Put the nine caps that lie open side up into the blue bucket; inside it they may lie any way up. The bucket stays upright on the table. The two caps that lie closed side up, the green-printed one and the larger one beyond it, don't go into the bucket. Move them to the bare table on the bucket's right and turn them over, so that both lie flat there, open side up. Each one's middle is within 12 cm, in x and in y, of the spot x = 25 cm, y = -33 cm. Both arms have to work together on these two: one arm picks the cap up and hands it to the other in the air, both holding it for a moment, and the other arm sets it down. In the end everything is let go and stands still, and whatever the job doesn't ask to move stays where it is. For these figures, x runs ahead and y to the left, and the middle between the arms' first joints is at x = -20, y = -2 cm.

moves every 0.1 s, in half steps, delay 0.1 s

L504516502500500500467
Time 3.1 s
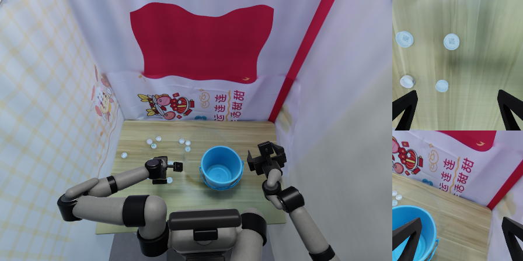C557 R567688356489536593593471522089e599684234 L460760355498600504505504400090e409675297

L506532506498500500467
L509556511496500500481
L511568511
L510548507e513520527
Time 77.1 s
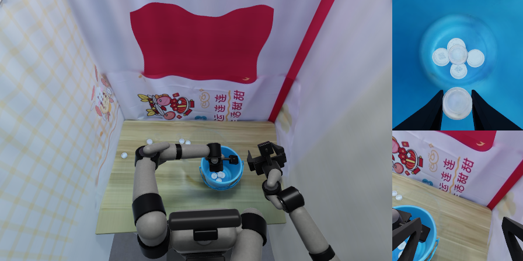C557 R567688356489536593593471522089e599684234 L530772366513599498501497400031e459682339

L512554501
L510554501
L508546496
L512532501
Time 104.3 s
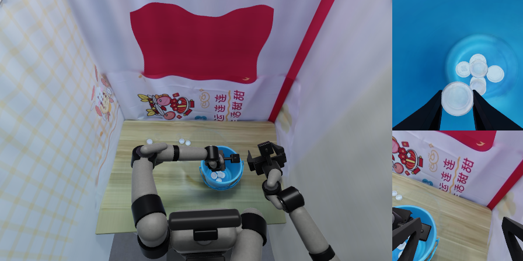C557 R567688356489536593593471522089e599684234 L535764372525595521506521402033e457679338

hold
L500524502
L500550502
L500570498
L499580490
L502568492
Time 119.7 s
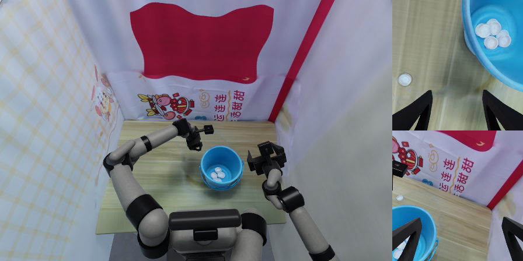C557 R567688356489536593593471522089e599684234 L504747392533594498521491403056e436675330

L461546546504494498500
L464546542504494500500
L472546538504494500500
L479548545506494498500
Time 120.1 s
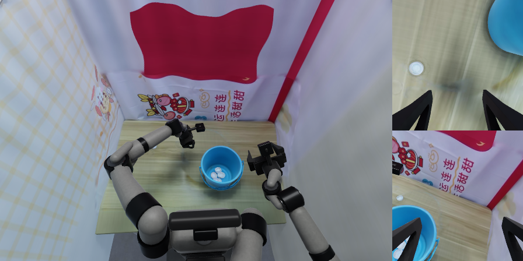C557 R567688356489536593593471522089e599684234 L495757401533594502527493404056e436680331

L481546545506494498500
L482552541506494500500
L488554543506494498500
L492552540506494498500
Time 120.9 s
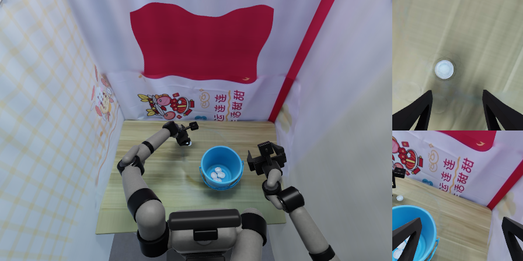C557 R567688356489536593593471522089e599684234 L489777415534593510537497407056e443693335

L503528518
L507524516504500500500
L507522514
L507518510
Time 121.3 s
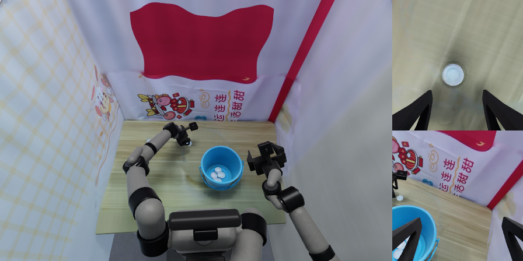C557 R567688356489536593593471522089e599684234 L490781418535593512538498408056e446697336

L503514510504500500500
L504512508
L502512508
L502512508
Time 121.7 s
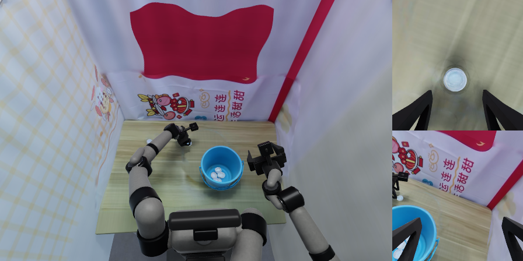C557 R567688356489536593593471522089e599684234 L490784419535593512539498408056e448698337

L504510508
L506508506502500502500
L504504506
L504502504
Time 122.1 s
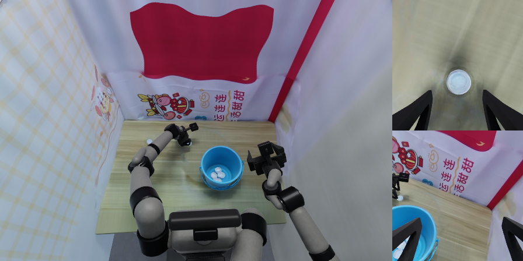C557 R567688356489536593593471522089e599684234 L491785420535593513539498408056e450699338

hold
hold
hold
hold
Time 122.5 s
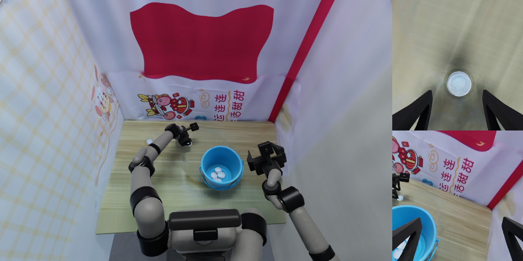C557 R567688356489536593593471522089e599684234 L490785420534593513539499408056e450699338

hold
hold
L508516500
L518532501
L518532499
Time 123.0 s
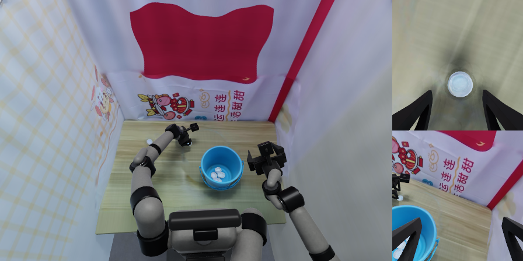C557 R567688356489536593593471522089e599684234 L491788420533593513539499408056e452700338

L516524499
L506514504502500498493
L502508504502500498493
L502504504502500500488
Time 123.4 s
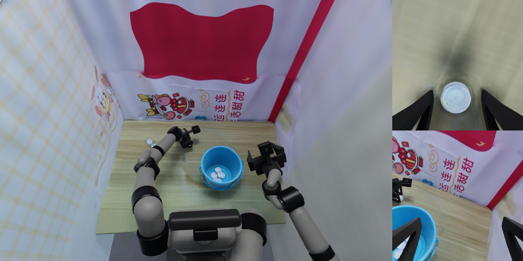C557 R567688356489536593593471522089e599684234 L493792420534593513539499408049e455703338

L502504502502500500492
L502500502502500500476
L502500502502500498480
L500498502502500500490
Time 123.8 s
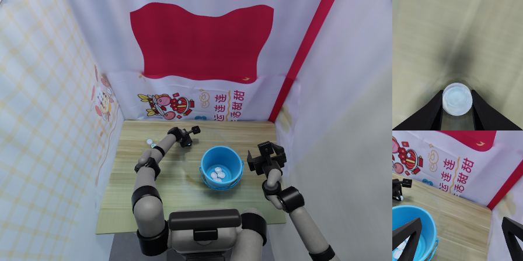C557 R567688356489536593593471522089e599684234 L493793420534593513539499408031e455703338

L502498502500500500491
L502498502500500500491
L500480502
L500460502
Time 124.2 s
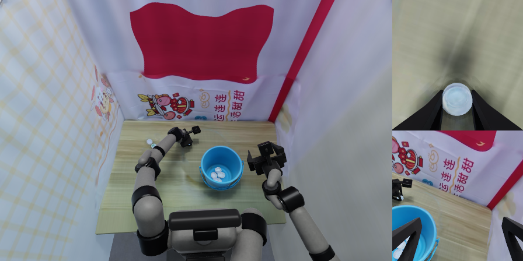C557 R567688356489536593593471522089e599684234 L494792420534593514539499408031e454702338

L502428500500506500490
L492412498500508502490
L497398490500510502490
L505394480500512502490
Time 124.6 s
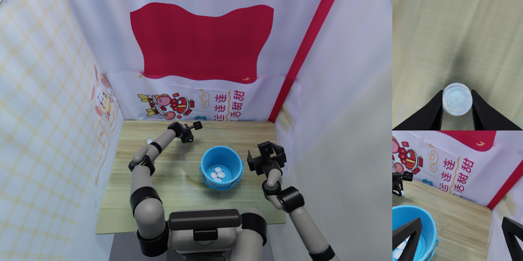C557 R567688356489536593593471522089e599684234 L496775420535593513534501406031e449695337

L522402463498512502490
L531410452498512502490
L542420438498514502490
L544428434498512504490
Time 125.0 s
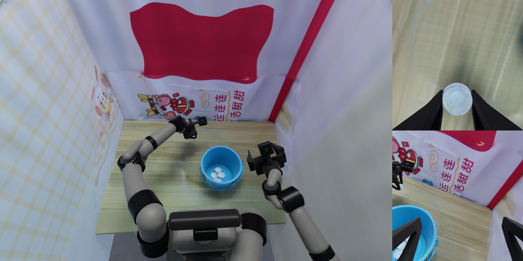C557 R567688356489536593593471522089e599684234 L504756411536593509524500403031e443684335

L546434430498512504490
L548436433500512502490
L550438431500512502490
L548442431500512504490
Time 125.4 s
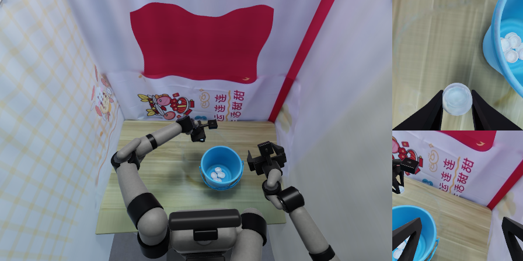C557 R567688356489536593593471522089e599684234 L515742396536593505515500401031e441675333

L552442427500512504490
L554442427500512502490
L558442429500514502490
L558438431500514502490
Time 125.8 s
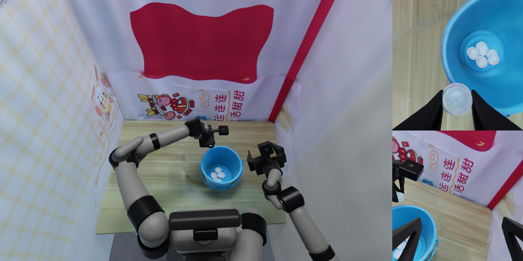C557 R567688356489536593593471522089e599684234 L525732382534594501506499400031e443669333

L555444439500512500490
L547454449500508500490
L522478473
L507494488
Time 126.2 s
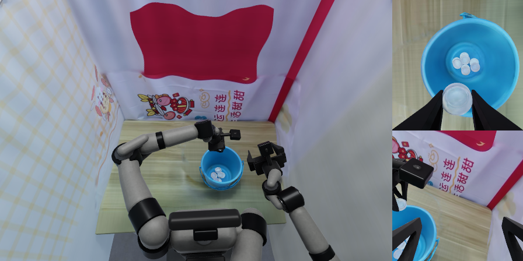C557 R567688356489536593593471522089e599684234 L534723372534594499500499400031e446666333

hold
hold
L507522490
L513544483
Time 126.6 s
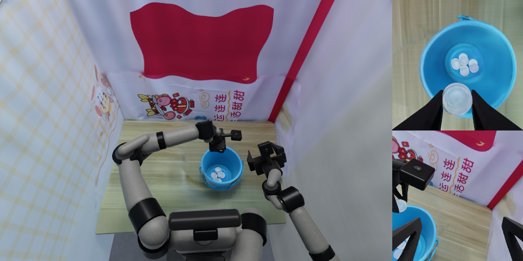C557 R567688356489536593593471522089e599684234 L534723372534594501501501400031e446667334

L519564475
L516576473
L513568477
L511566481
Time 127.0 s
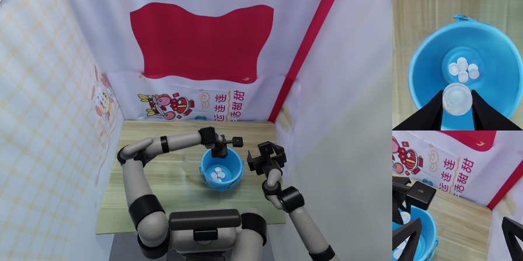C557 R567688356489536593593471522089e599684234 L537736369534594500501500400031e448675336

L511570485
L507570488e508532504
L506568494e508530502
L504570498
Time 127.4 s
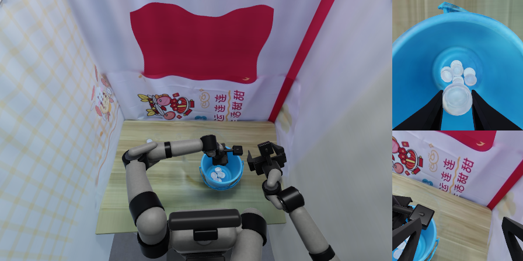C557 R567688356489536593593471522089e599684234 L538749367534594500501499400031e449683337

L506568494
L502572494
L504570498
L500568498
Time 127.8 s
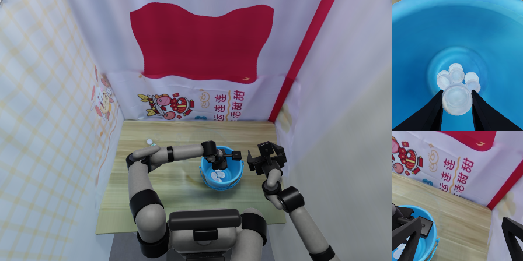C557 R567688356489536593593471522089e599684234 L539762366534594500501499400031e450690337

L500568496
L504570500
L502550496
L502538494
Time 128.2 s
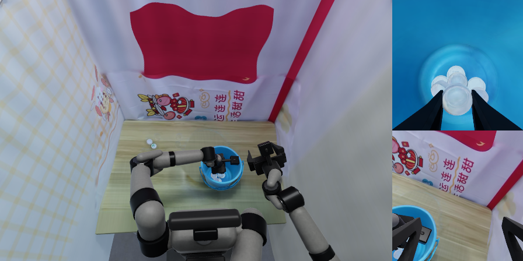C557 R567688356489536593593471522089e599684234 L538775366534594498501498400031e452696337

L504538500
L502542500
L498540494
L504518498502502500521
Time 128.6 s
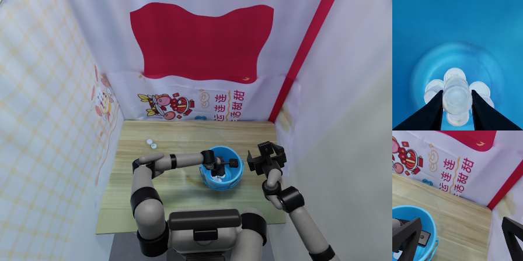C557 R567688356489536593593471522089e599684234 L539781366534594499501499400031e453699337

L502504498502502500521
L502480498502502500521
L500462500500502500508
L498432500
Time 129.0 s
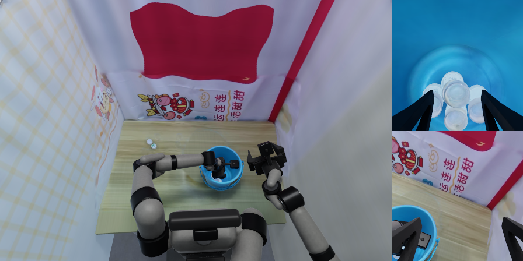C557 R567688356489536593593471522089e599684234 L540779365535594499498500400056e452698337

L494412506
L494394504500488500500
L492390504500478500500
L477404511502470502500
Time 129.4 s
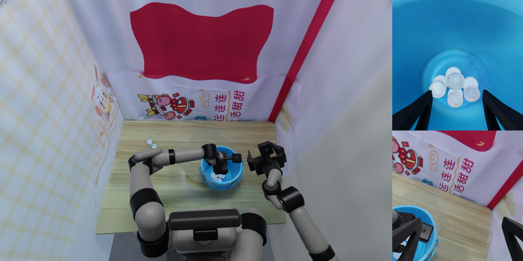C557 R567688356489536593593471522089e599684234 L539755366535594503510500400056e450693337

L465418516500464502500
L449450519498468500500
L441474521498474500500e459484486
L437484523498476502500e457456486
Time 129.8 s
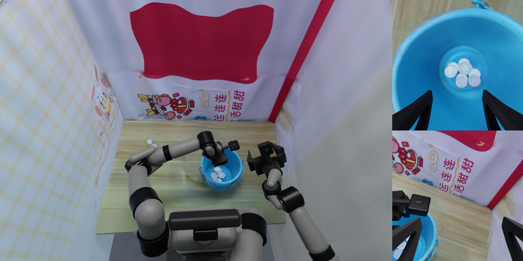C557 R567688356489536593593471522089e599684234 L530744370534594510530499405056e445693336

L434484534502474502500
L432494534500474500500
L428498536500474500500e455452475
L453498523500484500500e471442480
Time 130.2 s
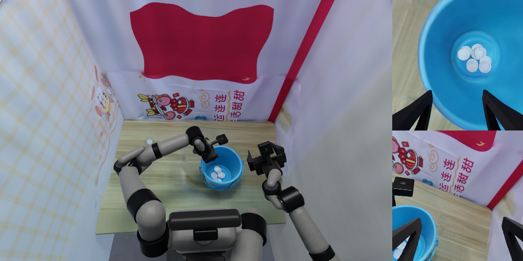C557 R567688356489536593593471522089e599684234 L519743376532593515545499411056e438688333

L451498525502484502500
L445504525498480498500
L428512528498476500500e469462472
L447512523498482500500e483456479
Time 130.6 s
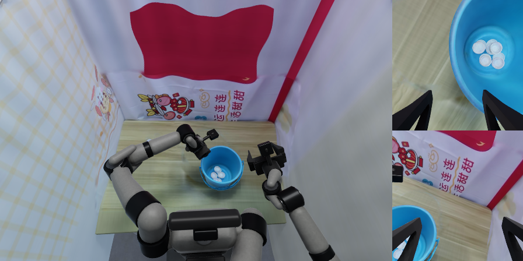C557 R567688356489536593593471522089e599684234 L509743381530593520556500417056e433681329

L451506523500484502500
L446506527500480498500
L432514528500476498500
L445514523500480500500e491468483
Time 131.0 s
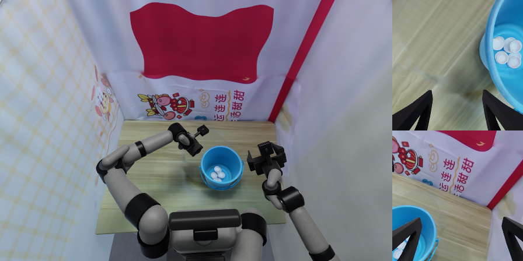C557 R567688356489536593593471522089e599684234 L498744386527593524566501424056e430676326

L451516519498482500500e499464486
L444510527500480500500
L438512535500476498500
L451512521500484500500
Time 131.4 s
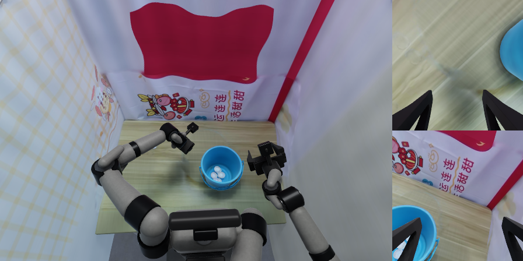C557 R567688356489536593593471522089e599684234 L488747391523594527575501434056e428672323

L455516520500484500500e500482492
L448520527500478498500e504480494
L434522530500476500500
L463514518500486498500
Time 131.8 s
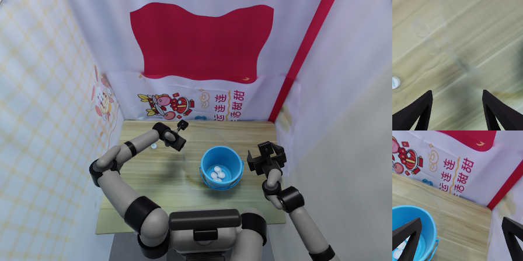C557 R567688356489536593593471522089e599684234 L477750397519593531584501445056e427671322

L459522516498484498500
L447530521498478498500e506498502
L434536526500474500500e508498502
L461520516500486500500
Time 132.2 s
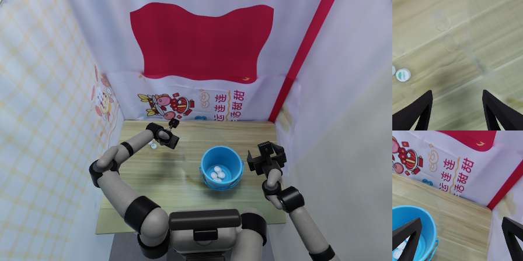C557 R567688356489536593593471522089e599684234 L464756400513594533591502459056e427672322

L475520519500488498500
L463532524500482498500
L444542527500474498500
L465530514500484498500e514500509
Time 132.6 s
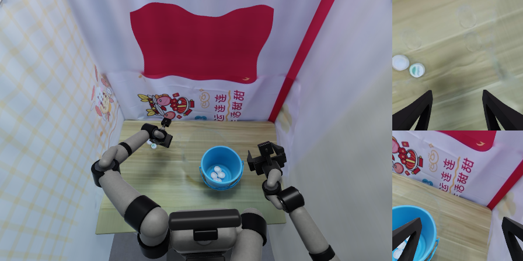C557 R567688356489536593593471522089e599684234 L456761405510593535595501470056e428673323

L473530517500486498500e521500513
L467532524500482498500
L456540532502476496500
L473536513500484496500
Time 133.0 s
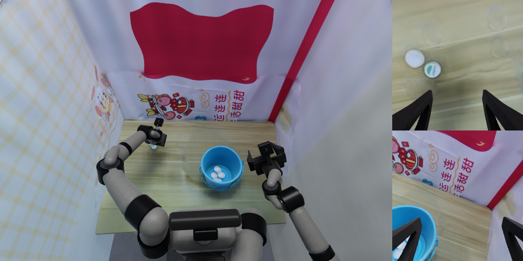C557 R567688356489536593593471522089e599684234 L448768409505593536598501483056e431676326

L479542511498486498500
L475544519500482498500e527520522
L469542520502480498500e531520522
L479538509500486500500
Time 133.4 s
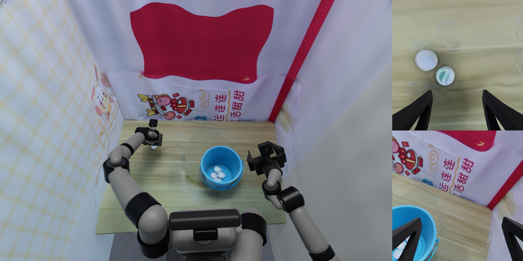C557 R567688356489536593593471522089e599684234 L441776412500593537600501496056e434681329

L498522508500494498500
L500522504500496498500
L494520508500494498500
L494520508500494498500e521508511
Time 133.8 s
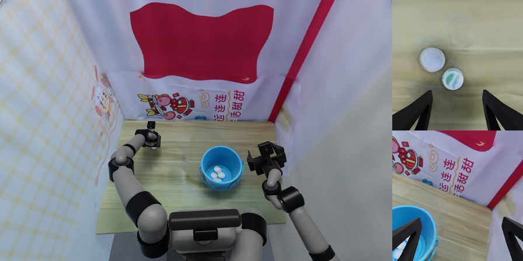C557 R567688356489536593593471522089e599684234 L438781413499593537600501501056e437685331

L498518506500496498500e521504511
L502514504
L502508508502498498500
L500510504
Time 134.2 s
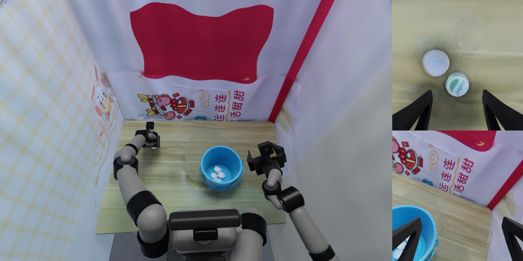C557 R567688356489536593593471522089e599684234 L438783414498593537600501503056e439686332

L498514502500498498500
L498514502500496498500
L502508504e518500507
L504502504e516496505
